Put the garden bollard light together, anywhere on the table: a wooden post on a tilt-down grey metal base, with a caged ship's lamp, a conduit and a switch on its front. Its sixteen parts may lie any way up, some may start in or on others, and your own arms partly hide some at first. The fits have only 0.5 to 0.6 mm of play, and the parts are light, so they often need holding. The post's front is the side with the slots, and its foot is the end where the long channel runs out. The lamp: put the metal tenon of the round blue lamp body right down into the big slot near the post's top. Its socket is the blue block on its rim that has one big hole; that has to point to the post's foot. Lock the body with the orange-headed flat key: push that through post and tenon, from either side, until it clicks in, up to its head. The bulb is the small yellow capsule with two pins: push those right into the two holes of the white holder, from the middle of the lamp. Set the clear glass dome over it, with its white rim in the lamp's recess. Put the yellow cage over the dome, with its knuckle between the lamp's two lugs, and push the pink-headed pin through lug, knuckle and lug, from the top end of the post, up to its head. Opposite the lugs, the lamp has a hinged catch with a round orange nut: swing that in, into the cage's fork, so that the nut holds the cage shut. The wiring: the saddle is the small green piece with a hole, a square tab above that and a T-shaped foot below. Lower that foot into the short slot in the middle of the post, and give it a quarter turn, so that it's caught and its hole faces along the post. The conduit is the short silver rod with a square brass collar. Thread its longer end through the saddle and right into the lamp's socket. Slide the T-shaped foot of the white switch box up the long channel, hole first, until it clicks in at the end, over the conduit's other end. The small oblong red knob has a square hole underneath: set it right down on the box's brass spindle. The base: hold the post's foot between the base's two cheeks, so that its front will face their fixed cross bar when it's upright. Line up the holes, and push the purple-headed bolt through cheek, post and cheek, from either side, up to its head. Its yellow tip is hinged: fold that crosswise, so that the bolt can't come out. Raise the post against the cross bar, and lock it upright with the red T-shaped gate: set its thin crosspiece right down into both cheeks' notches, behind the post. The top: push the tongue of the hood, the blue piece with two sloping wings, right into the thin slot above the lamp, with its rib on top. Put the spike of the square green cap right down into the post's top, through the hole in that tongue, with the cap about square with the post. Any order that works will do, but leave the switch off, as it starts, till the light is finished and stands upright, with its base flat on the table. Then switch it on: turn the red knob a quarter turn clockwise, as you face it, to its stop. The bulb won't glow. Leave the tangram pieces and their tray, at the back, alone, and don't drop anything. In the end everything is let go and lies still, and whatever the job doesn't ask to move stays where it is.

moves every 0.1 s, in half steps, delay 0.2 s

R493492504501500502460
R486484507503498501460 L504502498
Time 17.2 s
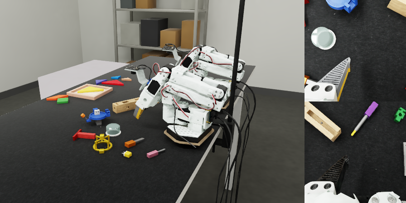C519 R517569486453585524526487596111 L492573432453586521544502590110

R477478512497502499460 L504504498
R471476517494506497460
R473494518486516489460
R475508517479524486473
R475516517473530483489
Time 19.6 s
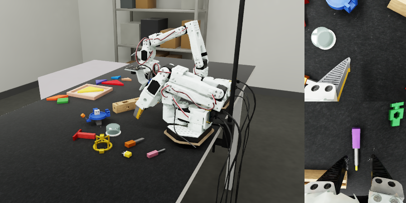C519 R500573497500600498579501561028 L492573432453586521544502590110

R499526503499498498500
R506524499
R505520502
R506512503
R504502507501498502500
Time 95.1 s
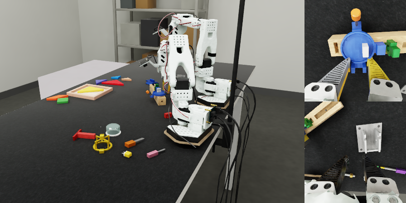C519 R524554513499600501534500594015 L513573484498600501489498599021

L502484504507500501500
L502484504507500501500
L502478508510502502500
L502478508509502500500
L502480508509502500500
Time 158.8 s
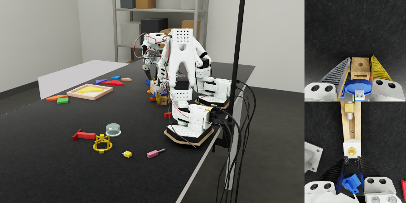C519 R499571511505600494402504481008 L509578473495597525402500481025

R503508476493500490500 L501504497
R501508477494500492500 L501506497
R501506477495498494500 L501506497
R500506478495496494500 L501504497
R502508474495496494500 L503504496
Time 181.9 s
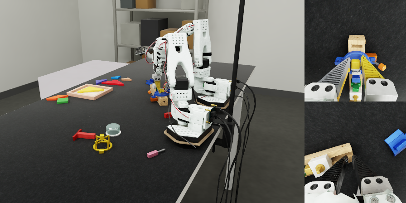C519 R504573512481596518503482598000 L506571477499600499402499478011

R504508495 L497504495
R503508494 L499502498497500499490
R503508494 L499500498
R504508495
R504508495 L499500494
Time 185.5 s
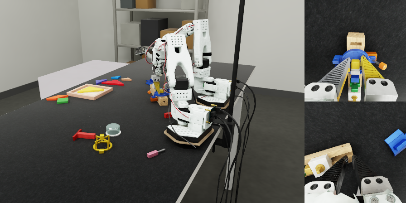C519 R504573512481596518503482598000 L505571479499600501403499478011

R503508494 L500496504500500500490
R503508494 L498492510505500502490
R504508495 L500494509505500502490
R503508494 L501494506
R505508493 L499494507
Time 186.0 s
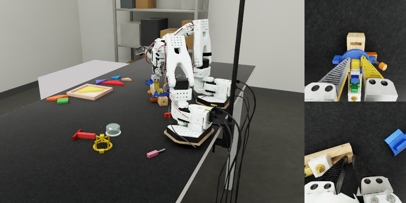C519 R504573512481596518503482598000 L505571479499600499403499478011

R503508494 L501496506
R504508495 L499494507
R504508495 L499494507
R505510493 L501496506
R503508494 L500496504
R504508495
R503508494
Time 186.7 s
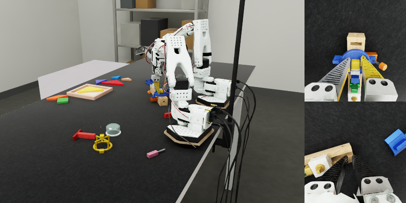C519 R504573512481596518503482598000 L505571479499600499403499478011

R503508494 L504502500498500501514
R503508494 L504502500498500501508
R504508495 L502502499500500500506
R503508494 L502504495
R503508494 L503506492
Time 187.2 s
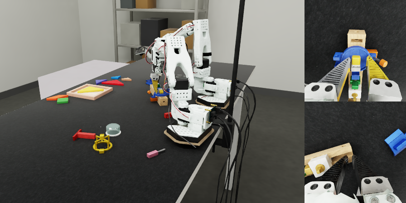C519 R504573512481596518503482598000 L505571480499600501403499478019

R503508494 L501504493
R503508494 L501506493
R504508495 L502504495
R504508495 L502504495
R505508493 L501502497
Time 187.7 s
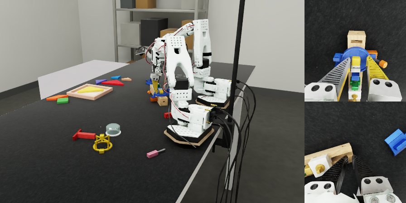C519 R504573512481596518503482598000 L505571480499600500403499478019

R503508494
R504508495
R503508494
R495494498504498503514
R485480506509496509510
R484484504509498509507
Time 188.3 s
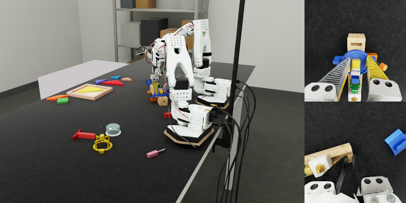C519 R504573512481596518503482598003 L506571479499600498403499478019

R490488503505498506500
R492488502505498504500
R492488502505498504500
R490488503505498506500
R490488503505498506500
R492488502505498506500
R492488502505498504500
R493490504
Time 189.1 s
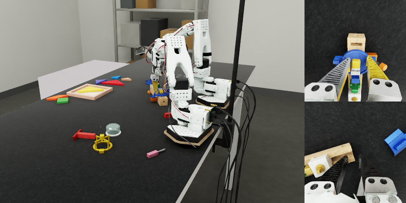C519 R504573512481596518503482598010 L506571479499600498403499478019

R494490505
R496492505
R496494505
R497496504
hold
L487486498500494500500
L476472492497488499500
L445474477497472499500
L416486456495460498500
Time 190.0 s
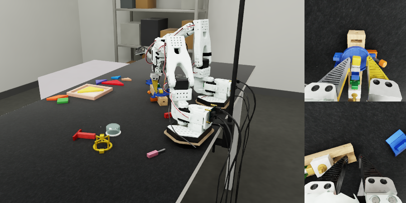C519 R503572512480596518503482598010 L504568481498600504403499475019

R501478493 L411494442491454496500
R503456485500498500500 L416494438494454497500
R479462450496488500500 L420494429494454497500
R456478419491482500500 L425494424495452496500
R456490399488476495513 L433498418495452494500
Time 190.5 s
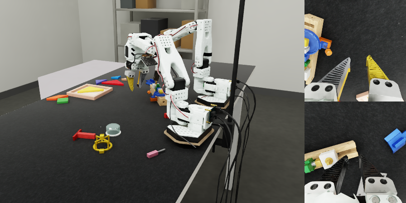C519 R502567507480597516501484599010 L480565469497600503420499439019

R462494396488478495513 L441498413495454494500
R479502389489476492509 L448496408497452495500
R496508387491474487500 L451496406498452496500
R517512390493474486500 L461496403498452496500
R530514392494476485500 L471498400498454496500
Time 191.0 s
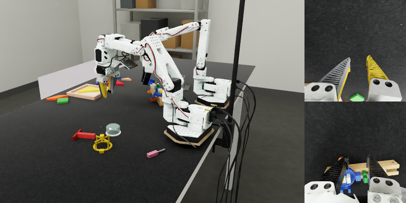C519 R493565479483598503481494598023 L462564447496600502453500412019

R545516400498476488500 L480496400498456496500
R558518407499474489500 L489498404500456496500
R565520426501476488500 L496498423501464497500
R569522442502478490500 L501500441500474496500
R556518464503482494500 L502500470500486496500
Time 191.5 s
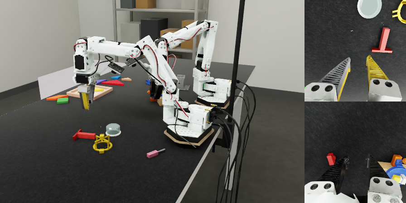C519 R506570455495600498462500592023 L456563422497600500491500400019

R542512481503486496500 L504502491
R521506493 L506502499
R508504498 L506502499
L506504499
L506504499
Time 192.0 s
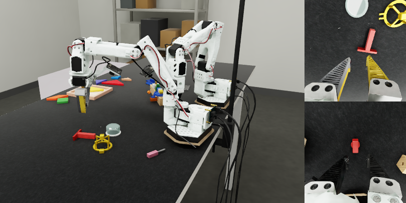C519 R514572449498600499454500589023 L456563418496600500496500400019

L505502497
R504502503 L505502497
hold
L504502500
hold
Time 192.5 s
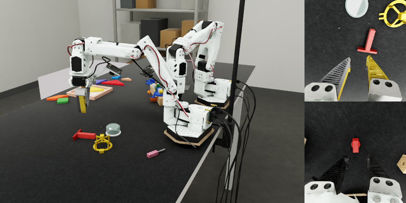C519 R515572449499600500454500589023 L456563418496600500496500400019

hold
hold
R483506493
R469514489
R482522496503500496500
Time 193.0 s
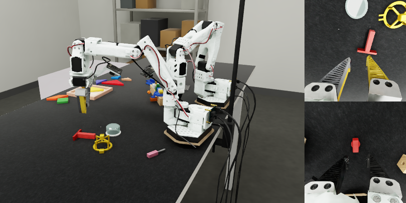C519 R514572449498600500454500589023 L456563418496600500496500400019

R497526504
R501522506
R500520509
R499514512
R498510514
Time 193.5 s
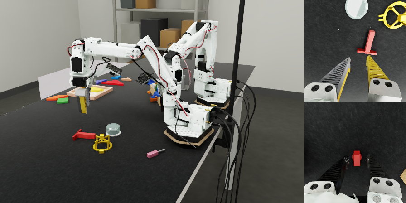C519 R511577447497600499454500589023 L456563418497600500496500400019

R498506510
R499502507
R501502506
R501502506
R500502504
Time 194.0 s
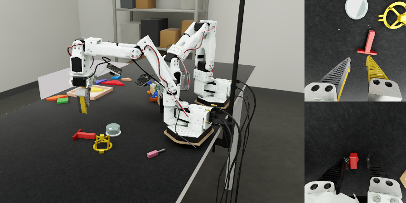C519 R511578448498600499454500589023 L456563418497600500496500400019

R500502504
hold
hold
hold
hold
R500500500500500500478
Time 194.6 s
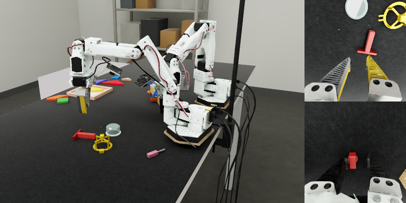C519 R511579449499600500455500589023 L456563418497600500496500400019

R500500500502500499478
R500500500500500500488
R500500500500500500490
R500500500502500499490
R500500500500500500490
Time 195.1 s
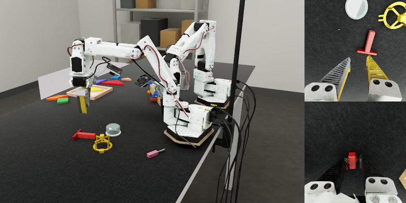C519 R511579449499600500454500589011 L456563418497600500496500400019

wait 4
R487478505499500503490
R475454508497502506490
R455446535496508509490
R446448564498512505490
R452458586499518503490
R461470595501516502490
R476478601500516500490
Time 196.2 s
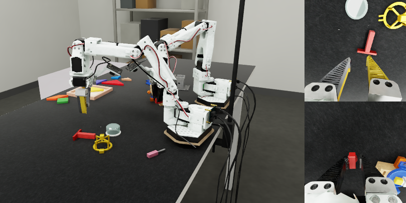C519 R501568461498600500459499591011 L456563418497600500496500400019

R486480604500518500490
R499482606500518500490
R510486605500516500490
R518488596500516500490
R525490586501514502490
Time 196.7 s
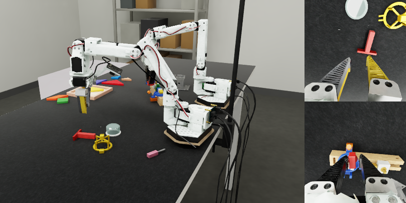C519 R499564486499600500469500595011 L456563418497600500496500400019

R520504555501508502490
R512516528
R506512508
R502504504
hold
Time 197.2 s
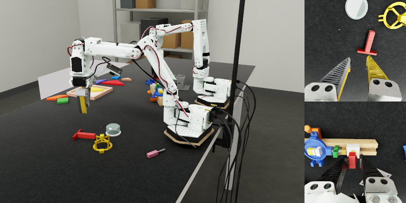C519 R503564501499600500476500597011 L456563418497600500496500400019

hold
hold
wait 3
R498496496501502502490
R493494495503504505490
R495502494
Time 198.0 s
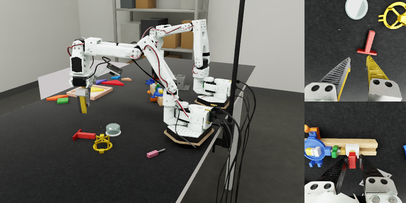C519 R503565501499600500476500597011 L456563418497600500496500400019

R498504496500500500490
R500504496
R498504496
R495500498
R493498499501502502490
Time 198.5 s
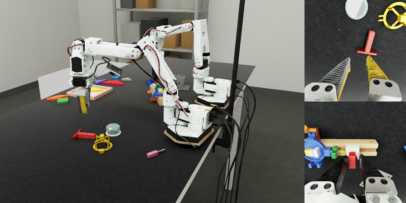C519 R503565501498600501476499597011 L456563418497600500496500400019

R495500496
R501504493499500498490
R503502496
R504500500
R505500502
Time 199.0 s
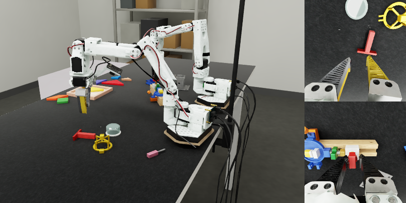C519 R503566501498600500477499597011 L456563418497600500496500400019

R502500499499498498490
R498498496
R495498496499502498490
R494500497
R495502498501500502490
R495502498
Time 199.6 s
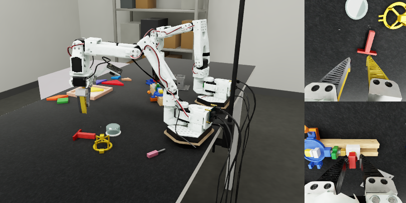C519 R503566501499600500477500597011 L456563418497600500496500400019

R496500497
R496506497
R496512497
R498510496
R500506496
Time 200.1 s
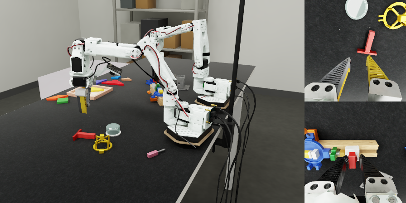C519 R503567501498600501477499597011 L456563418497600500496500400019

R500506496
R498504496
R500502496
R498500496
R500500496
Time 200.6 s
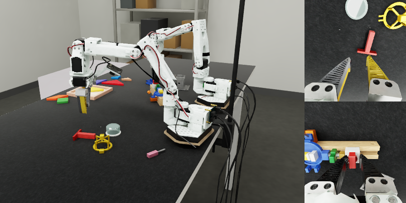C519 R503568501498600501477499597011 L456563418497600500496500400019

R500500496
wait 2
R497496499501500502514
R497492499502500504506
R499494498
R499496498
hold
R498496501
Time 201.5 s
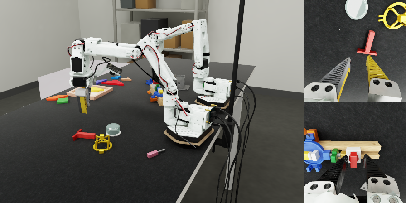C519 R503568500498600500477499597017 L456563418497600500496500400019

R496496502
R496496502
hold
hold
R501486511500512500500
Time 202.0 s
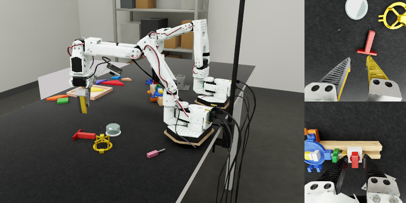C519 R503568500498600500477499597017 L456563418497600500496500400019

R502474521500524500500
R497488551505554509500
R493508578509582518500
R500522588506590520500
R506522589506590520500
R514524583503584519500
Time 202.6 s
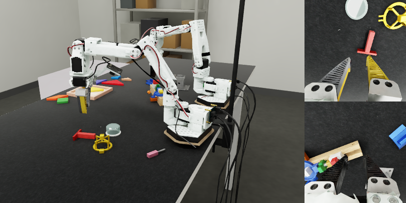C519 R501566511490599507522495597017 L456563418497600500496500400019

R518522578502578517500
R518518561500560513500
R517516545501542511500
R510510524501522506500
R509506509500508500500
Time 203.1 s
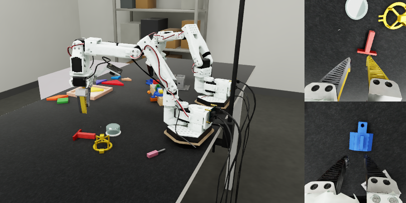C519 R503570530483597520580501560017 L456563418497600500496500400019

R506502503
R506504503
R506502503
R506504503
R505502504
R504502503
hold
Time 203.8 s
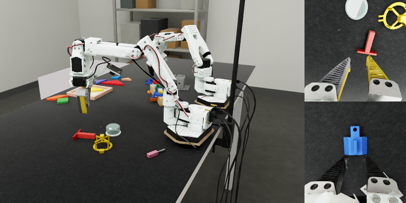C519 R504571531483596521582501558017 L456563418497600500496500400019

hold
hold
R495506507498496496500
R489512517497494495500
R489518514499494498500
R492520511503498501500
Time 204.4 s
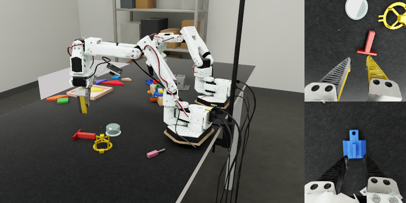C519 R503572533484597520582501558017 L456563418497600500497500400019

R496516509
R497514508
R501510506
R503506505
R500502504
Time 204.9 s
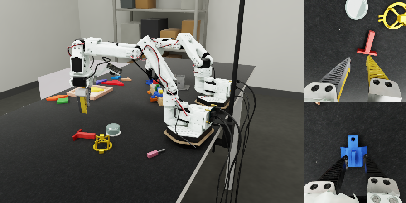C519 R502576534484597520582501557017 L456563418497600500497500400019

hold
hold
hold
hold
R500500500502496499483
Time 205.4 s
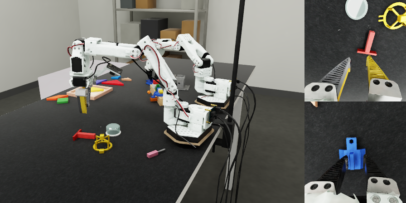C519 R502577535484597521582501557017 L456563418497600500497500400019

R500500500500498500483
R500498500500500500493
R500500500500500500495
R499498503503500501495
R502500499500500500495
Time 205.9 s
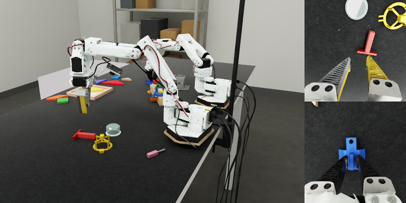C519 R502577535484597521581501558006 L456563418497600500497500400019

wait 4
R485484485498500501495
R474466471495502503495
R454474438487504500495
R437490409480504497495
R438494393481502494495
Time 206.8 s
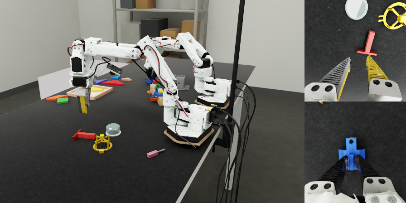C519 R501574532485597518583503556006 L456563418497600500497500400019

R446494391484504495495
R457492387486504491495
R467494384487504489495
R477496390489506488495
R485496397494504488495
